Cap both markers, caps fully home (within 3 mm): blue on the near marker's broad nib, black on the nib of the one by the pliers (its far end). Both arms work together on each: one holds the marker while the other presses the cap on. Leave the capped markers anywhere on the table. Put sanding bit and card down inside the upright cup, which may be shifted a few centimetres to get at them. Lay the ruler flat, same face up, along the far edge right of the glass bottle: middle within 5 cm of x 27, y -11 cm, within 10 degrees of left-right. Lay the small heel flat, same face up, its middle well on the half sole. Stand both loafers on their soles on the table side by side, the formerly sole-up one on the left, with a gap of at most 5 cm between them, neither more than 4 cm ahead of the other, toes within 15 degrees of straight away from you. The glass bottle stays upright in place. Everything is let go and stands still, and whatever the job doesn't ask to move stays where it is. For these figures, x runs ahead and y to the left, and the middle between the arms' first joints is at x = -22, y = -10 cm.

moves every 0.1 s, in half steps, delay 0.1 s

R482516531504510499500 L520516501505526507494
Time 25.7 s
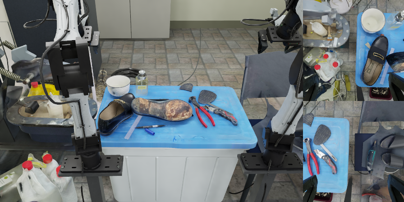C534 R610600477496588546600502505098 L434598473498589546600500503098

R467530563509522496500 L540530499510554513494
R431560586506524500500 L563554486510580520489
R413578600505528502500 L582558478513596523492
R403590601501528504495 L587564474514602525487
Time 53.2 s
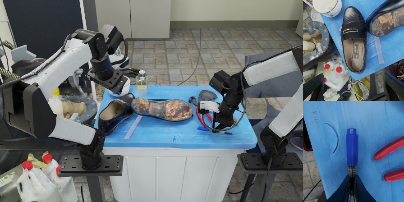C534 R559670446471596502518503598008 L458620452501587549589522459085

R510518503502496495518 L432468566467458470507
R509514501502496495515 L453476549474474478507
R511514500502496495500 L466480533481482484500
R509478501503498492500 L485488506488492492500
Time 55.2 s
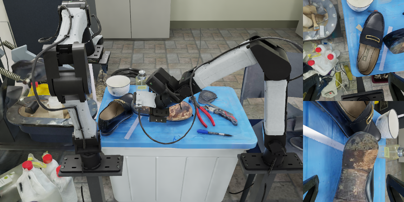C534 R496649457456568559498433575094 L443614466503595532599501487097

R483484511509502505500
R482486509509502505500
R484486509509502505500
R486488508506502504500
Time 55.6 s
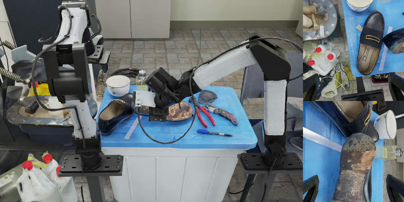C534 R495648458456566561498432573094 L443614466503595532599501487097

R491492506
R495496504
hold
hold
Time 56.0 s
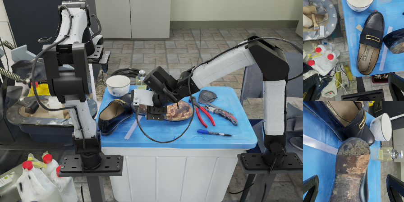C534 R494647459455564562500430572094 L443614466503595532599501487097

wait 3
R495510509501504502500
R488518520501510502500
R483526528501512502500
R484528535500512504500
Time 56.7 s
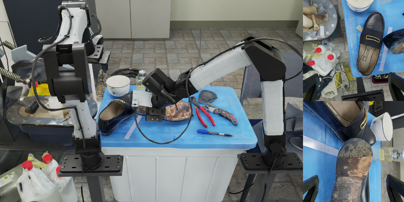C534 R492649460457564563500430571094 L443614466503595532599501487097

R490526534500510506500
R493524537500510506500
R498518538500508504500
R500514532500506504500
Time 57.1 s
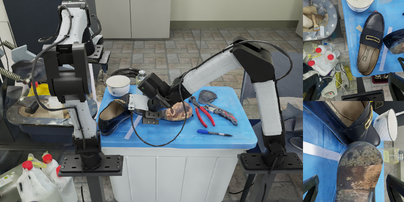C534 R490655463459564565502430571094 L443614466503595532599501487097

R504508526
R506506521499502503500
R505506513498502501460
R507510508497500499460
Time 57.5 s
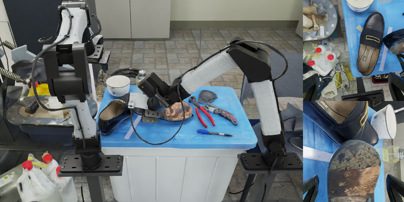C534 R490655467459563566505429570085 L443614466503595532599501487097

R506510504497500499460
R506508504497500499460
R506508504497500499460
R506508504497500499460
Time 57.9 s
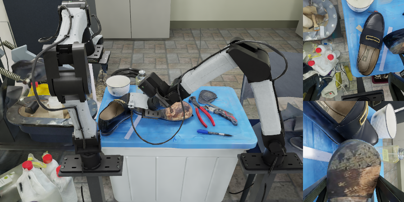C534 R490656467459563566505429571065 L443614466503595532599501487097

R506508504
R506508504
R506508504
R506508504
R512484502498500494490
R517460500496502491490
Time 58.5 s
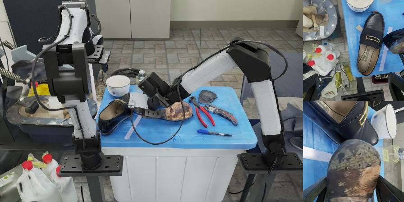C534 R490656467459563566505430571065 L443614466503595532599501487097

R513420512500496496490 L515526516507506501500
R509384518507490501490 L530552531515514500500
R506334558535474527490 L551596525513522501500
R497286594558458554490 L563616518513528499500
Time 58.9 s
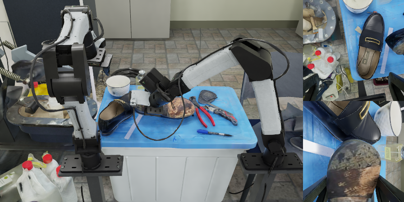C534 R493654469460568562500433574065 L446619468504594533599502483097

R538290590570450562490 L561614508510528498500
R577312568575448558490 L555604502506524500500
R602334528577444551490 L540578497504518499500
R605336505578440551490 L530560490500514500500
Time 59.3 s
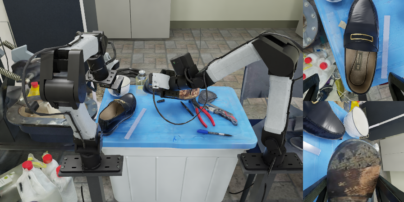C534 R508641485439548563502421562065 L455639466509595530595501468097

R604330497579440552490 L515532494502506499500
R608326491581442552490 L509516496
R614330474581446545490 L503506497
R618336457581450536490 L502506495
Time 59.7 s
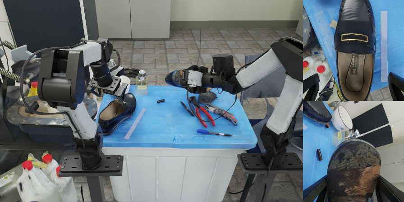C534 R534635490423526558508413549065 L458644466510595530593501465097

R608348446575460530490 L503508490
R596360444570468524490 L503508490
R568386454556480516490 L501506491
R548410464545486510490 L500504496
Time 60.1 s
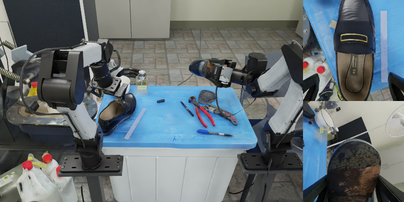C534 R558624490417504556518408534065 L458645465510595531593501464097

R516424470539488506490
R499432475534490504490
R489438478533492502490
R491442482530494501490
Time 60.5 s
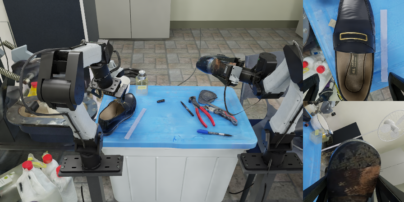C534 R562620488415498553521407530065 L458645465510595530593501464097

R491444484529496501490
R492446486528498500490
R493450488526498500490
R497458493522500500490
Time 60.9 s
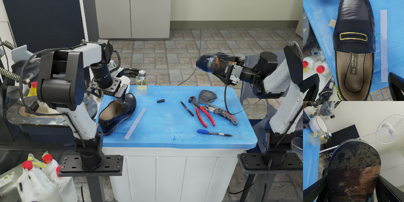C534 R562618487415495552521406526065 L458645465510595530593501464097

R497474497515500500490
R498488501508500499490
R498494501
hold
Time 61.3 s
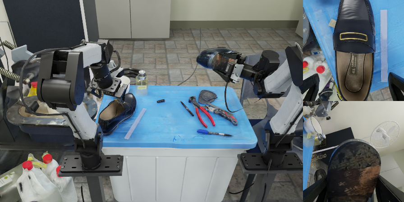C534 R562614485414491551521404519065 L458645465510595530593501464097

hold
hold
R500498504
R500498504
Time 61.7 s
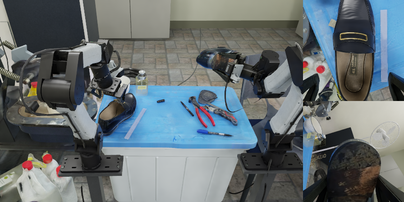C534 R561614485414491550520404518065 L458645465510595530593501464097

R501498504
R501498504
hold
hold
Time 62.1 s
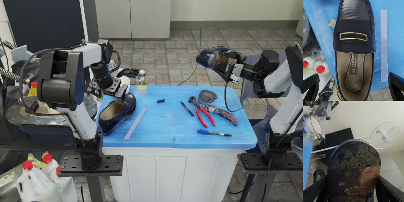C534 R561613485414491550520404517065 L458645465510595530593501464097

hold
hold
hold
hold
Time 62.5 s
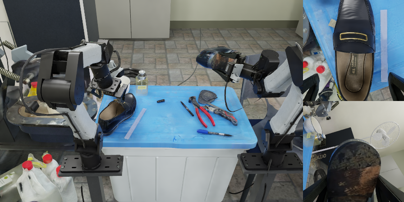C534 R561614486414492550520404518065 L458645465510595530593501464097

hold
L504518509506502500500
L506536521512504497500
L506554521510504498500
L506558521510504498500
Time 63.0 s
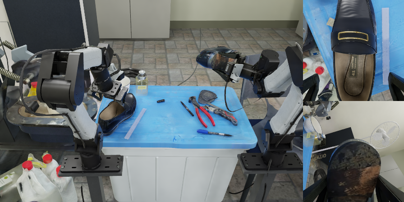C534 R561613486414492551520404518065 L458649465511594531593501464097

L507558517506504500500
L504562511
L503552507500504500500
L501542504
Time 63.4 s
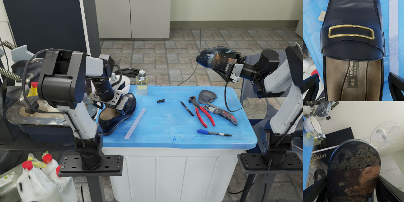C534 R561613486414492551520404518065 L458660464511594531593501464097

L500526506500502500500
L499518503
L500510504
L499508503
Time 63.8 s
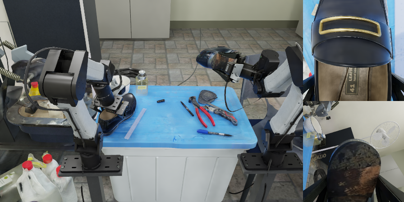C534 R561613486414492551520404518065 L458664464511594531593501464097

L501506502498504501460
L500506500496504501460
L498506501496502501460
L494506502497502503460
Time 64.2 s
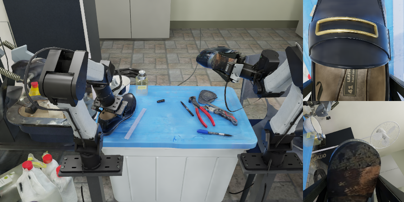C534 R561613486414492551520404518065 L459664464512594532593500463087

L496506501497502503460
L496482484491502504490
L493460466483500505490
L513438445488474507490
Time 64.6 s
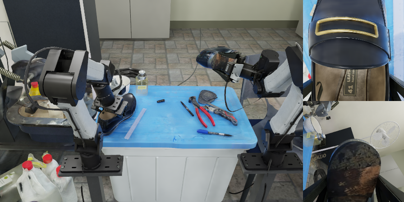C534 R561613486414492551520404518065 L458664464512595530593500463087

L532422435502448510490
L586420446516440502490
L618424468525432492490
L644446494522432489490
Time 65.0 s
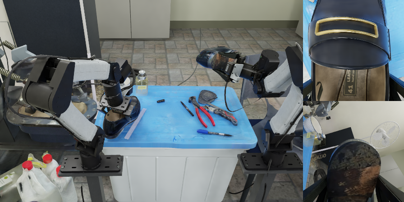C534 R561613486414492551520404518065 L469657451504596526596504471087

L659464514517432489490
L660482535515434490490
L663492547518438491490
L646494553520448490490
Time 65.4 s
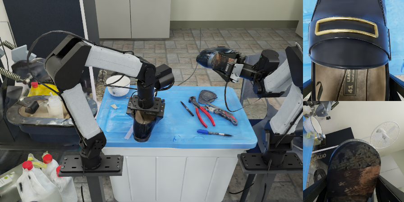C534 R561613486414492551520404518065 L495656447497597525599505490087

L632496555519456493490
L599490549519468493490
L573484542517476495490
L534478532517484500490
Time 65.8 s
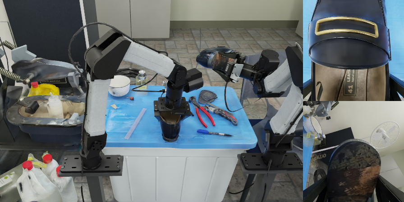C534 R561613486414492551520404518065 L517660452496596526600502507087

L514474525515488500490
L500474522514492503490
L496474521514494503490
L497474520514496503490
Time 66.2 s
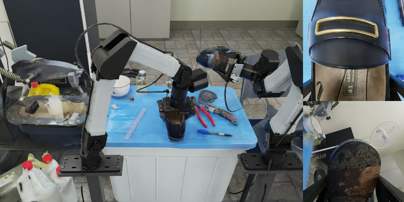C534 R561613486414492551520404518065 L520661453496596527599501511087

L498474522514496503490
L499476520514496503490
L500484515510498503490
L497492508507498501490
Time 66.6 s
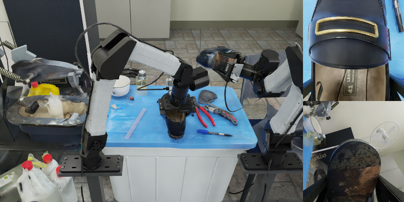C534 R561613486414492551520404518065 L520658455495595531599501513087

L497496503
hold
hold
hold
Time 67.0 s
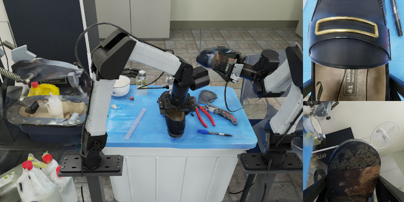C534 R561613486414492551520404518065 L520658456493594533599502513087

hold
L504510500
L510520503500500496490
L507528501
L502536499
L496540495499500503490
L494538496
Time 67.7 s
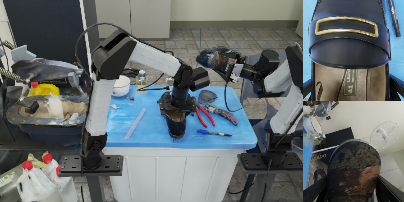C534 R561613486414492551520404518065 L521659456495594534599500513087

L496532495497502503490
L495528498
L494524496497500503514
L494522496497500503512
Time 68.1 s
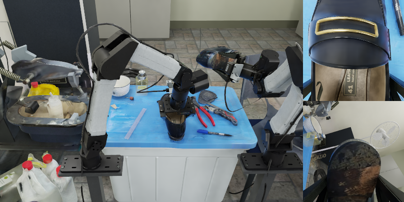C534 R561613486414492551520404518065 L520661456495594534599500513087

L492522497497500503511
L492524490493502505500
L491526488491502504500
L490526487491502504500
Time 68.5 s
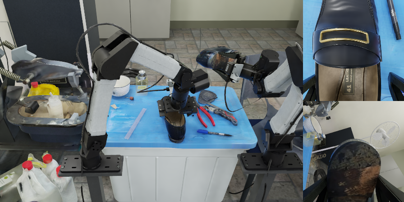C534 R561613486414492551520404518065 L521661457496593537599499514097

L490524487491502504500
L496518489491502504500
L483472485489500511500
L468426478489500515500
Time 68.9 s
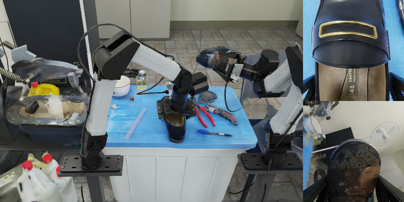C534 R561613486414492551520404518065 L520663456494594534599502513097

L458376471496508512494
L449346464503514507494
L435338446510524498484
L432342437516532491488
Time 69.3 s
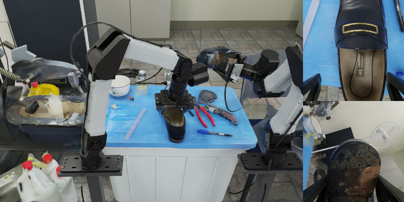C534 R561613486414492551520404518065 L516649452492594532599505510089

L396384445516540496482
L363426460517544504487
L374488499520544503482
L408524535527542491489
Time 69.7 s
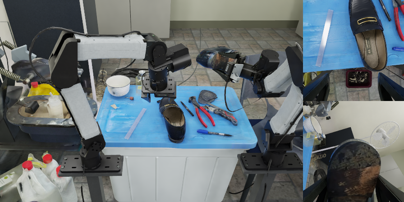C534 R561613486414492551520404518065 L501631443505592539600498491065

L442570564527540487485
L468594577528540484490
L477598572525536488488
L480590562522534491493
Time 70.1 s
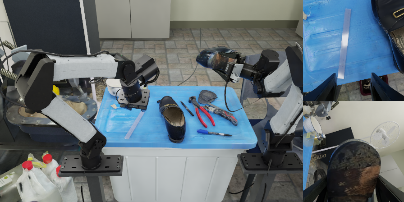C534 R561613486414492551520404518065 L483648449509590542598501479047

L484560547517526493493
L486540534513518495500
L502508527512514493500
L513494521512510493500
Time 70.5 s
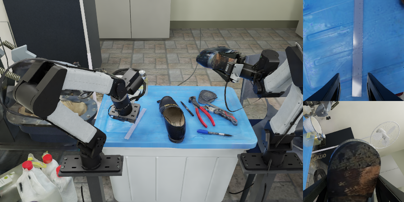C534 R561613486414492551520404518065 L475663453510590542596503471039

L518484519512508491500
L515484516510506492500
L512486513509504494500
L509488512507502495500
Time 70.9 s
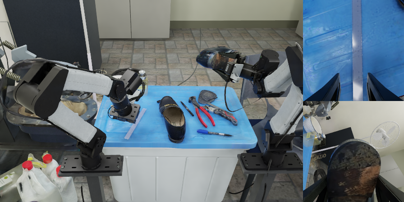C534 R561613486414492551520404518065 L476663454512589544595502468039

L508488510507500495500
L505490507505500496500
L504492505
L501496502
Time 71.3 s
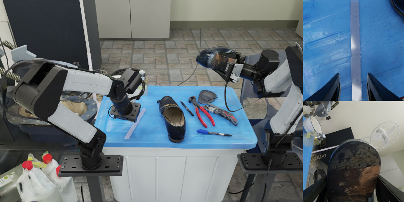C534 R561613486414492551520404518065 L477662455514588546595501468039

hold
hold
L509508518505500496500
L520518535510498492500
L518534534507498495500
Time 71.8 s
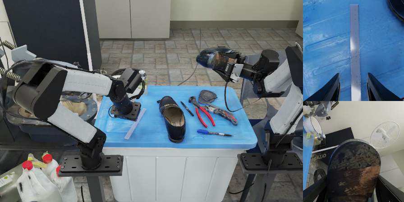C534 R561613486414492551520404518065 L478662456515587547595501468039

L516542528
L509538518504500499500
L507536512502500499500
L502530506
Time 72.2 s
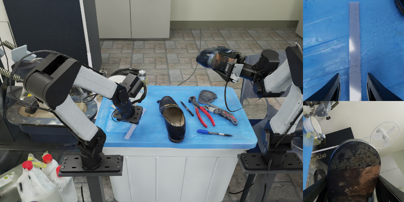C534 R561613486414492551520404518065 L479669459515587547595501469038

L501526502498498501500
L499520498
L500518496496500501500
L498514494
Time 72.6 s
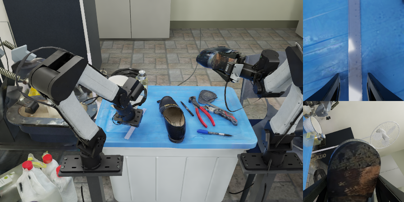C534 R561613486414492551520404518065 L479672459515587547595501469038

L498510494
L498510494
L498510494
L498510494
L498510494
